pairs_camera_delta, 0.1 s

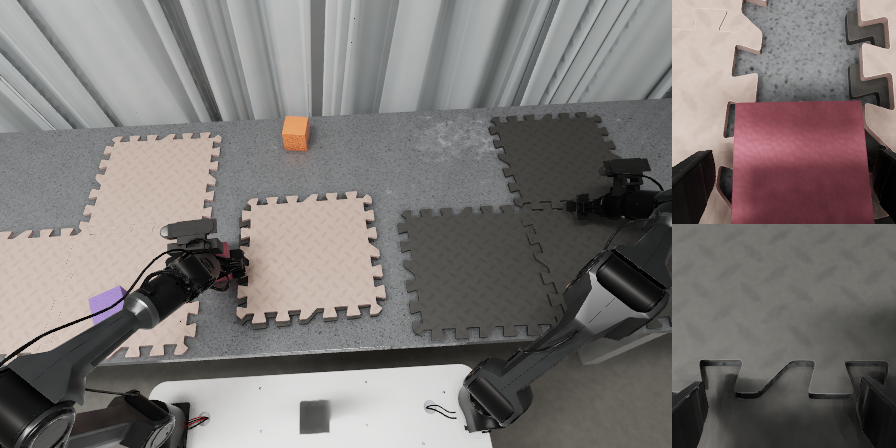R 576 -44 917, -5 -6 100, 100 -7 5, 87. L -255 81 842, -6 -4 100, 99 -12 5, 95. Camera 795, -2 -52 -85

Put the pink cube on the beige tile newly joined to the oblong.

R: position x=+5 y=-13 z=-17 rotation rx=+1.8 ry=+2.1 rz=+0.7 grip=+1 | L: position x=+1 y=+1 z=+4 rotation rx=-0.1 ry=+0.2 rz=-0.7 grip=-39
